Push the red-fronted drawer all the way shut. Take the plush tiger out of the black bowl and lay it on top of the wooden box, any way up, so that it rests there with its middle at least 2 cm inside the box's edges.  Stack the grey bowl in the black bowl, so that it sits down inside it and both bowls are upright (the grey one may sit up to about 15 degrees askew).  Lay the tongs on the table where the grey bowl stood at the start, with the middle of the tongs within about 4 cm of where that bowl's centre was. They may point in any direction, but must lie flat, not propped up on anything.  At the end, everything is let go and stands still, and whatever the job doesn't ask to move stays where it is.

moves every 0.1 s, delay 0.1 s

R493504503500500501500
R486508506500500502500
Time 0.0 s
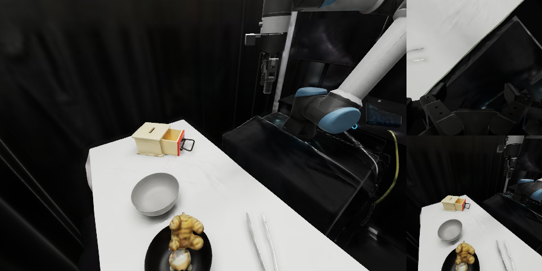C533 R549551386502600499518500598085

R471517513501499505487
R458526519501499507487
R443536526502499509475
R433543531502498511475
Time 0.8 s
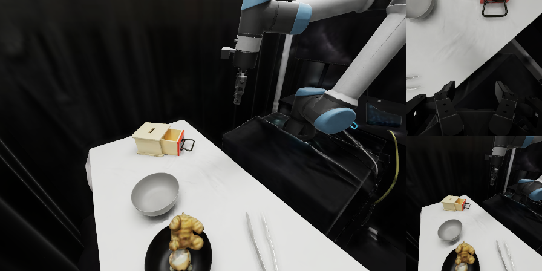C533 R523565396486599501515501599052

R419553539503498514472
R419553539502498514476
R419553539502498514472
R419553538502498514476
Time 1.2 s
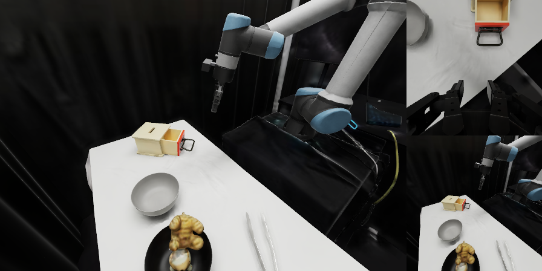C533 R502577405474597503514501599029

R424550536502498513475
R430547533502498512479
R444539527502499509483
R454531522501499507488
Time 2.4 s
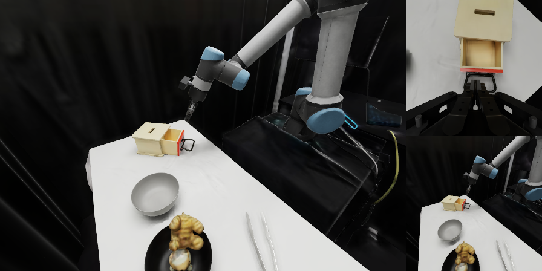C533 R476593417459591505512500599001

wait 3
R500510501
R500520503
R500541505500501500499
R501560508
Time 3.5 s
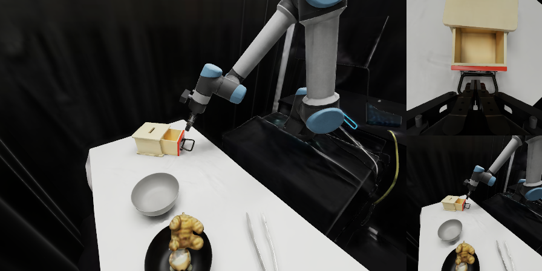C533 R475612420460591505513500599001

R487537507
R482524506
R476514506
R472507506
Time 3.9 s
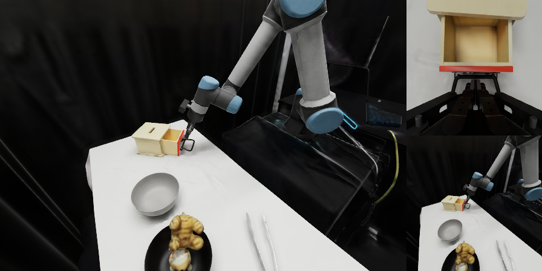C533 R472621421460591506514500599001

R465504506
R460502507
R456501507
R454501507
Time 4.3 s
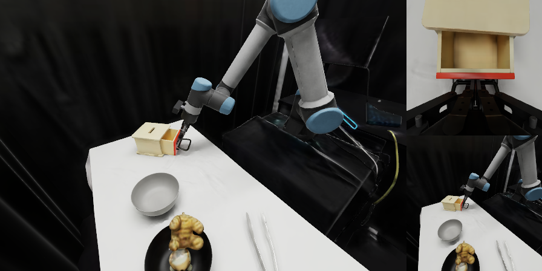C533 R463621423460591506515500599001

R459501506
R463501505
R471501503
R478501502
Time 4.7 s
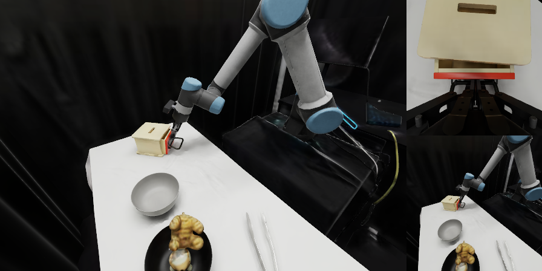C533 R453621425460591506515500599001

R486501501
R492501500
R496501499
R498501499
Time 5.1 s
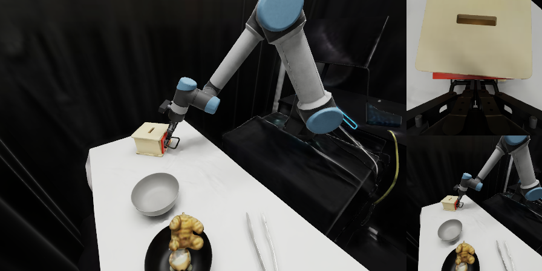C533 R449622425460591506515500599001

hold
hold
hold
hold
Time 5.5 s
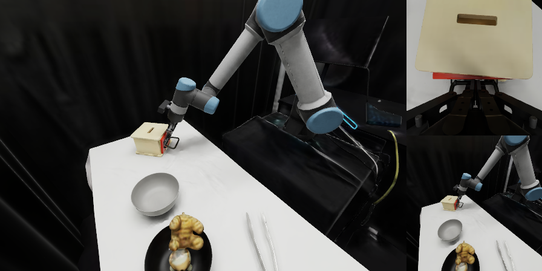C533 R449622425460592506515500599001

hold
R504493494500499500499
R508487489500497499499
R515474477500493497499
R521462467500490496499
R526452451501486494499
R529446438501482493499
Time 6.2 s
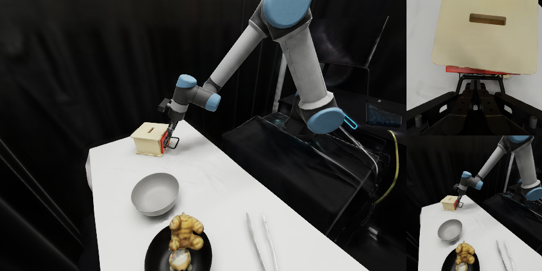C533 R452616419462593504509499600001

R528450423501474490514
R526455413501467487512
R521463405502461485524
R517470399502458483524
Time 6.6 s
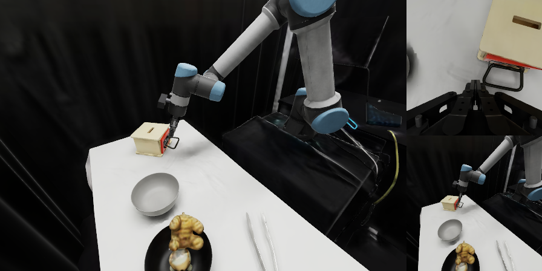C533 R459605401471596498487498599009

R514474396502457483528
R512477395502456483522
R512480394502456482527
R512482394502456482522
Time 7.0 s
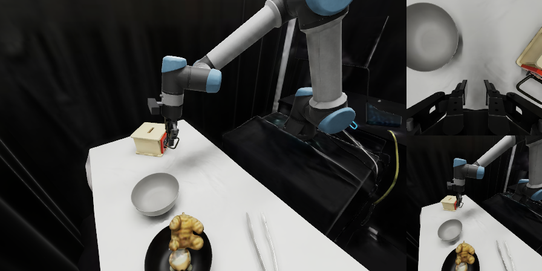C533 R462599376487599492452501588032

R512485394502456482526
R512487393502455482522
R512490393502457482517
R512493393501458483512
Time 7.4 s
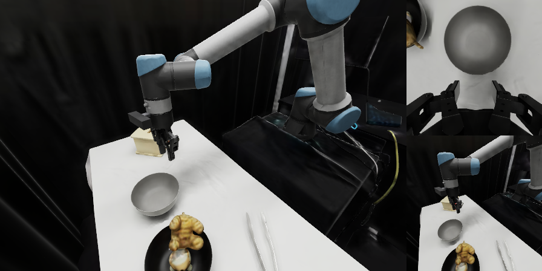C533 R464596350505600493424509565054

R511497394501460483505
R511500395501462484500
R511503404501465485500
R510504412501469487500
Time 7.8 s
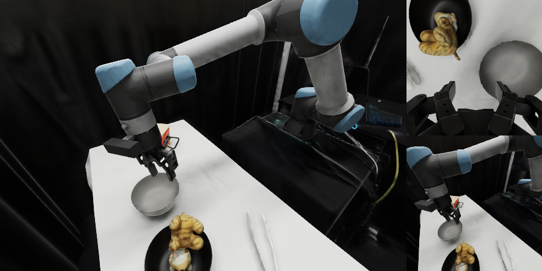C533 R467595325521598499409520537060

R509504429501475489500
R507504444501480492500
R505503463501487494500
R503502477500492497500
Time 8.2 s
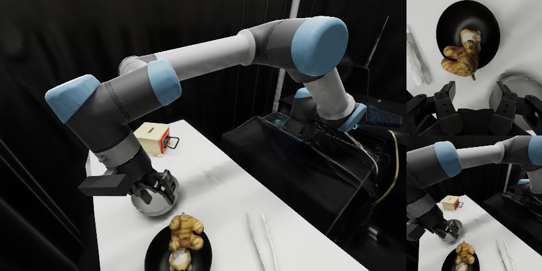C533 R468596308529596505406527518060

R502502488500496498500
R501501494
R500501498
hold
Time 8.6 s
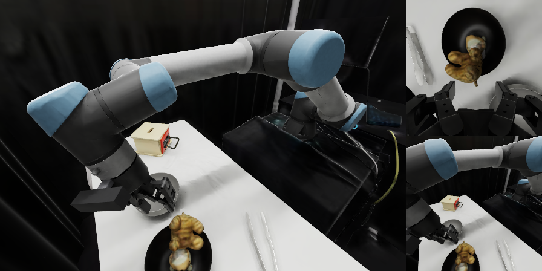C533 R469596306530595506405529515060

hold
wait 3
R503507499501501500500
R506514498501503499500
R512527498502505498500
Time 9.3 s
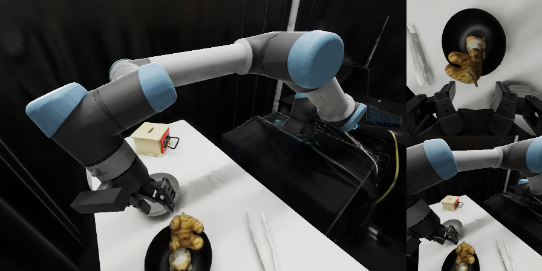C533 R469597305530595506406529515060

R516538497502506498500
R518541498502505498500
R517541499501504499500
R515534500
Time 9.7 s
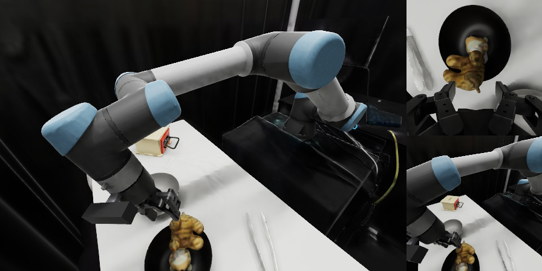C533 R473606305533594506407531520060

R512527500
R509519500
R507514500
R505507500500500500460
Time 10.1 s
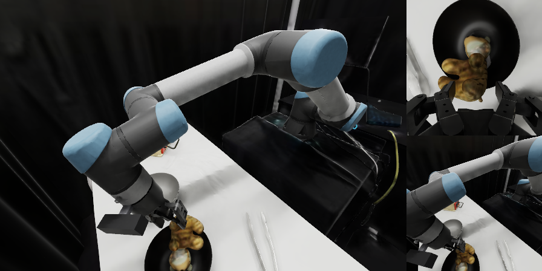C533 R475614305533594506407531521060

R503503500500500500460
R502499500500500500460
R501498500
R501498500500500500460
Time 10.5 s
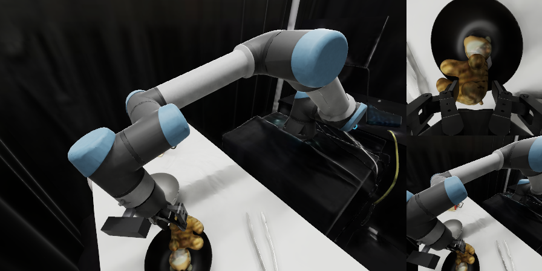C533 R476615305533594506407531521034

R501498500500500500466
R501498500500500500475
R501498500500500501476
R501498500500500501477
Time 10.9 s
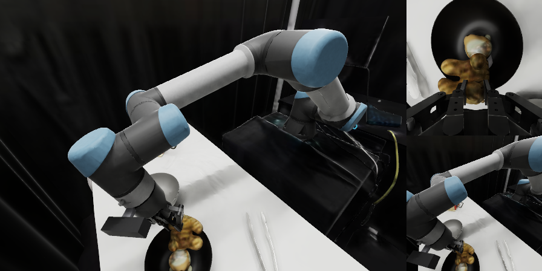C533 R476615305533594506407531521023

R500498500500500501477
R500499500
hold
hold
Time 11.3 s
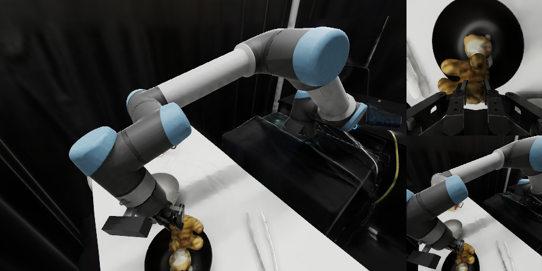C533 R476614305533594506407531521022

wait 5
R500491500
R500481499499501500490
R499461500497502502490
R499443500495503503490
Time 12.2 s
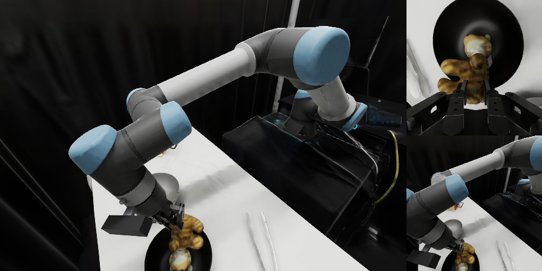C533 R476612305532594506407531521022

R496434508493504504490
R493432517492505505490
R488443535490507506490
R482455551488508508490
